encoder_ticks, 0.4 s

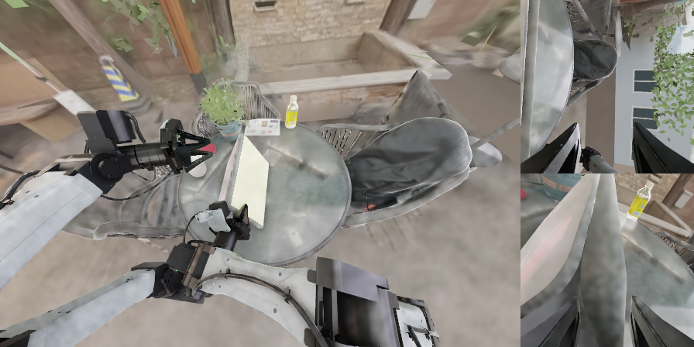R joints 83 134 105 -57 73 61, 217 120 129, 95 -10 -29, 3 -92 40, 42. L joints 7 69 58 -23 66 -55, 311 193 305, 44 -87 -23, 6 -22 97, 44. Camera 59 3 575, 55 12 -82, 10 -99 -7
2989,3571,3238,1402,2876,2742,42,2126,2834,2705,1784,2804,1422,44

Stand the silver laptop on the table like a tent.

3067,3530,3214,1323,2880,2780,43,2126,2834,2705,1784,2804,1422,45
